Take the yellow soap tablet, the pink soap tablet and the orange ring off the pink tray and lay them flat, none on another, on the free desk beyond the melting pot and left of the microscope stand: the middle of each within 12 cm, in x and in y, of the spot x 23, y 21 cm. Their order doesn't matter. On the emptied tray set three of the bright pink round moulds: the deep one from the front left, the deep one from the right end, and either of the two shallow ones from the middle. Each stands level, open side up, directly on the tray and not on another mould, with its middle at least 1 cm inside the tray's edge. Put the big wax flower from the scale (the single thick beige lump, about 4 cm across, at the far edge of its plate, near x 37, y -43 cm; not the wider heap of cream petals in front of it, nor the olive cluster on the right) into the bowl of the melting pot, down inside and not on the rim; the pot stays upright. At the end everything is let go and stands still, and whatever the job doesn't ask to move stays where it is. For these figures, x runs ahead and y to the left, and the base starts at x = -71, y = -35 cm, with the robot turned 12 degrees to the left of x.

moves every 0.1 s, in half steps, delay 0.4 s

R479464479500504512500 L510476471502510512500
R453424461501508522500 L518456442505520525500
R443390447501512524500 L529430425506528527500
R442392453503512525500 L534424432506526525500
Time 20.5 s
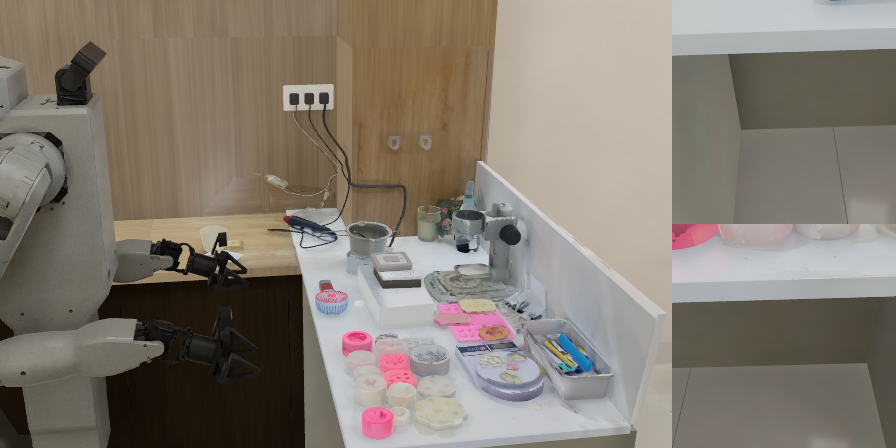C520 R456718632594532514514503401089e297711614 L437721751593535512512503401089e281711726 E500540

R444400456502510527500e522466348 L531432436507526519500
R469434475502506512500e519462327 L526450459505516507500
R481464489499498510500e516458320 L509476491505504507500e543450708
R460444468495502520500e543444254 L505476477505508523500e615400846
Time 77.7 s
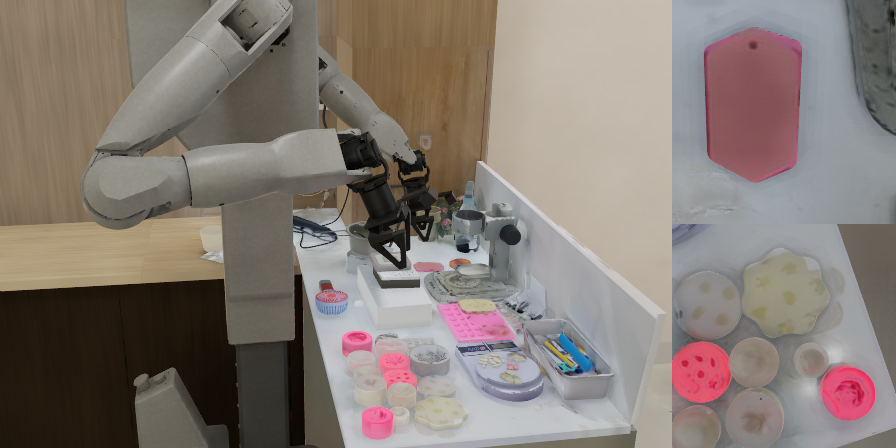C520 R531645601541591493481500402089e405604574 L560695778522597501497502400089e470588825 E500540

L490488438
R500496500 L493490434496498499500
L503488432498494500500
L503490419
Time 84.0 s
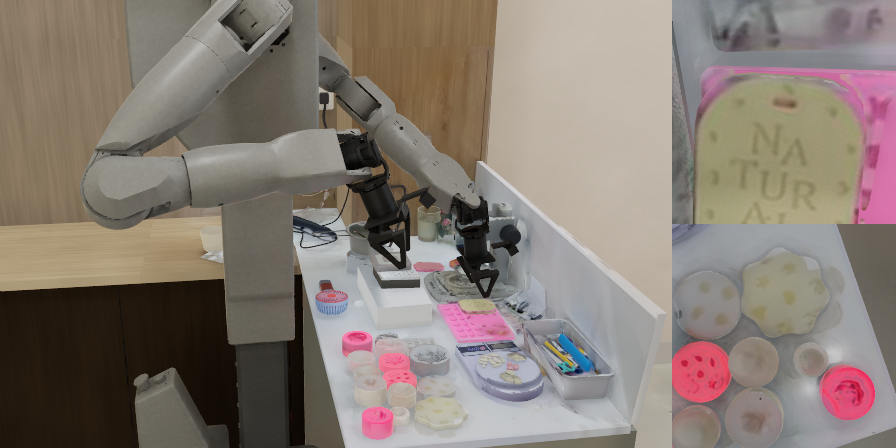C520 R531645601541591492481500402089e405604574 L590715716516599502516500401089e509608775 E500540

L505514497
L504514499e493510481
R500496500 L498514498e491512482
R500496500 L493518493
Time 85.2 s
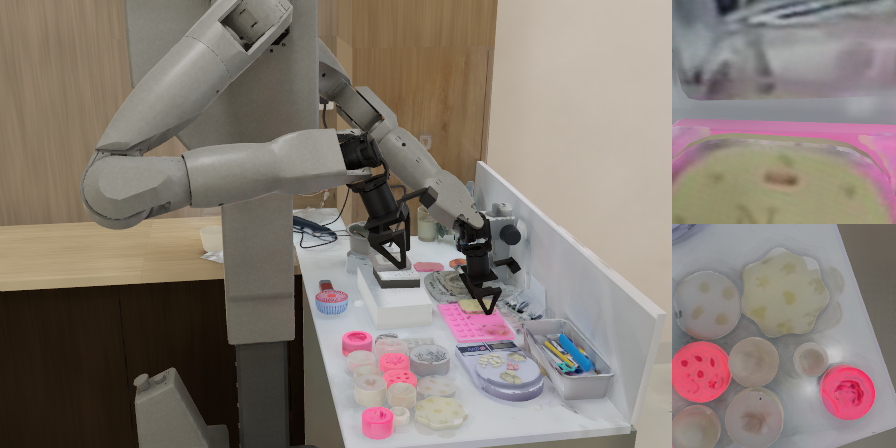C520 R531645601541591492481500402089e405604574 L592725715516599502516500401089e509612766 E500540

hold
R500496500
hold
hold
hold
R500496500
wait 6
R500496500
R500496500
hold
hold
hold
hold
hold
R500496500
L500496500500500500495
R500496500 L500496500500500500495
L500496500500500500490
L502496500500500500490
L502496500500500500490
L500496500500500500490
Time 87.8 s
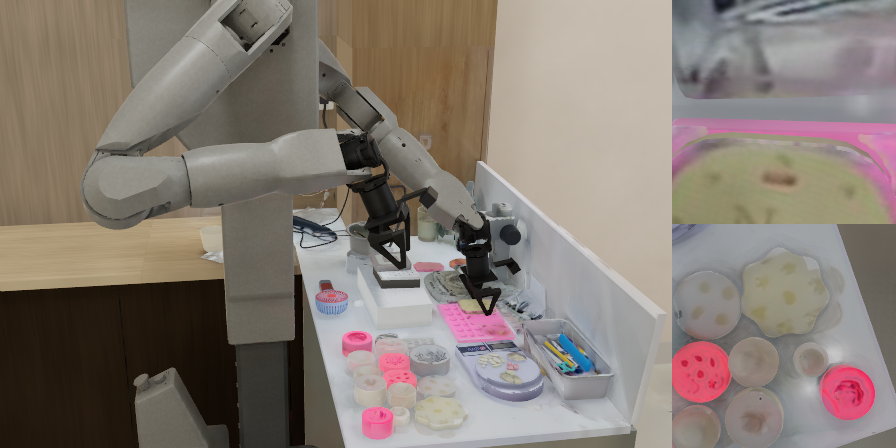C520 R531645601541591492481500402089e405604574 L592725715516599502516500401084e509612766 E500540

L500496498500500500490
L502498500500500500495
L500498500500500500495
L500496498500500500495
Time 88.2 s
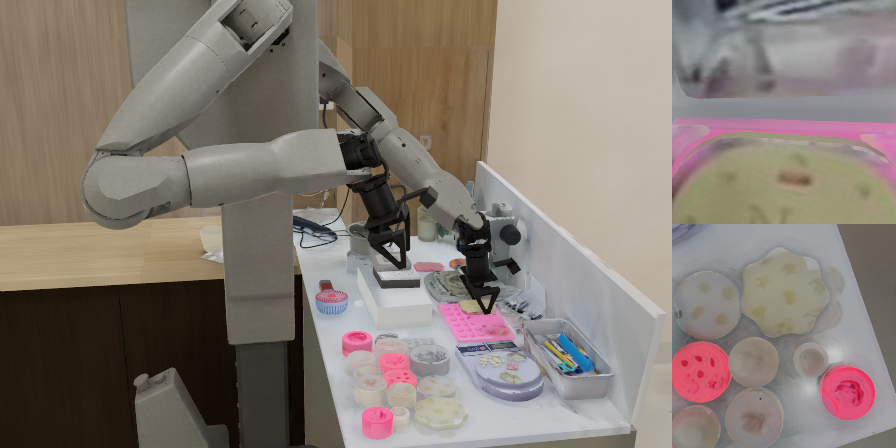C520 R531645601541591492481500402089e405604574 L591725715516599503516500401073e509612766 E500540

L500496498500500500505
hold
R500496500 L500496498
L500496498
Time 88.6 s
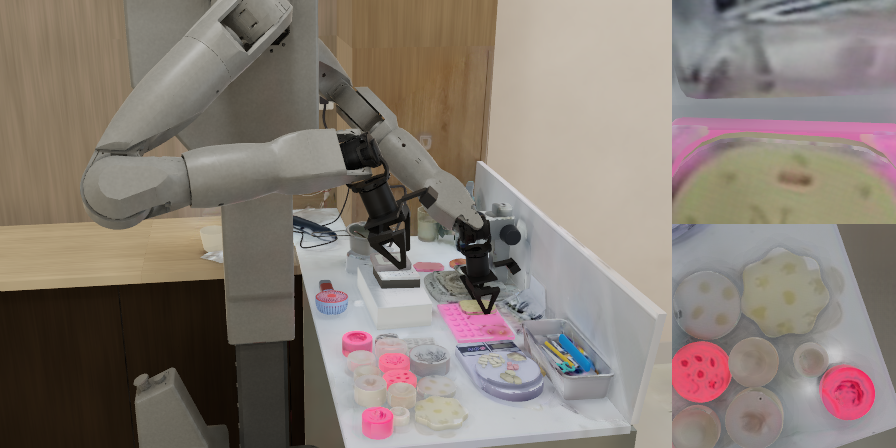C520 R531645601541591492481500402089e405604574 L591725715515599503515500401072e509611767 E500540

L500496498
L500496498
hold
R500496500 L500496500
hold
hold
L502496500
hold
R500496500
R500496500 L500496500
hold
L500496500
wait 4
R500496500
R500496500
hold
hold
L500466500
L498436500
Re506480475 L498444502
Re506478473 L496440510500500498500
R500494498 L481432505502502498500e489482557
R500494498 L470432495e488484563
L463442502498502500500e488484563
Re502498488 L455442505500504500500e485484566
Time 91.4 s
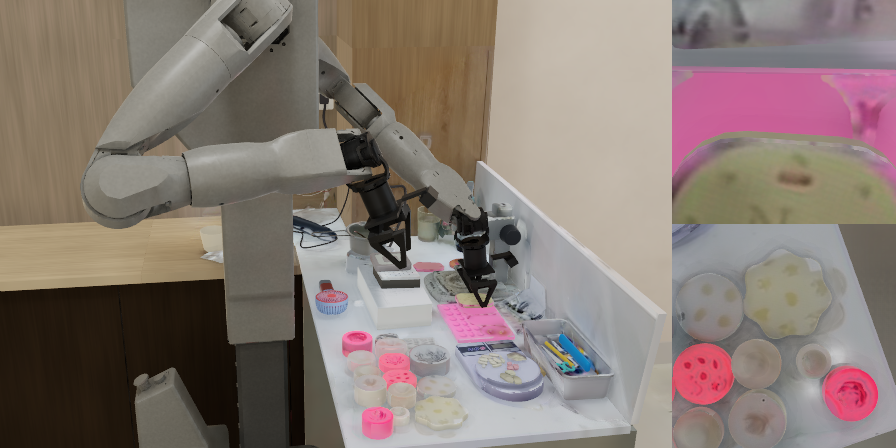C520 R531644602541591493481500402089e406603573 L588715713515599503514501401072e507609774 E500540

Re503496482 L448442510502504500500
Re503496482 L466458511
Re503496484 L465460517500504498500e491480553
Re502498486 L457456525e492468563
